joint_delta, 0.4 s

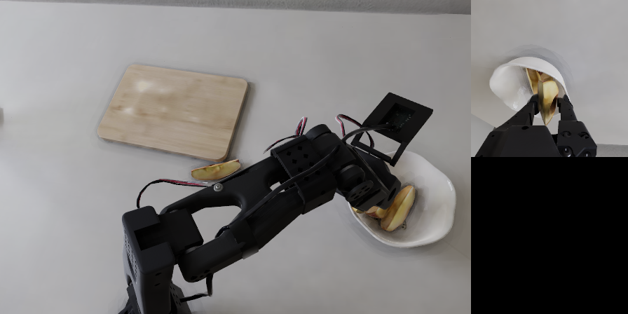R joints 44 23 -18 59 115, 216 -207 75, 29 -34 -90, 41 89 -20, 22. Camera 27 -158 488, 40 25 -88, 30 -94 -13

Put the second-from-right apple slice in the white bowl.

R532767132600532497
